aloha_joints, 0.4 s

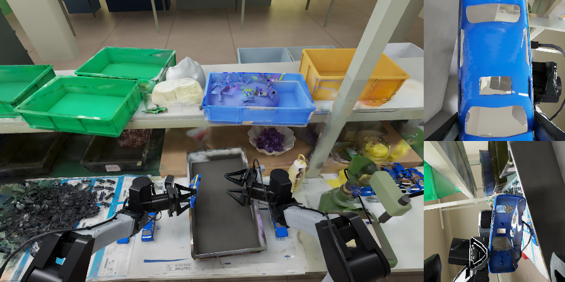R joints 15 96 44 41 -51 85, 375 -78 202, 40 91 -12, -11 -8 -99, 85. L joints -18 94 43 30 54 -80, 341 58 181, 28 -94 -21, 17 -16 97, 52. Camera -80 -21 890, 70 0 -71, -3 -100 -3
[-0.309, 1.637, 0.756, 0.523, 0.943, -1.398, 0.52, 0.257, 1.671, 0.767, 0.717, -0.894, 1.489, 0.87]

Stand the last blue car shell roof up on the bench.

[-0.312, 1.432, 0.963, -0.318, 0.687, -0.757, 0.11, 0.122, 1.427, 0.993, -0.293, -0.837, 0.759, 0.87]
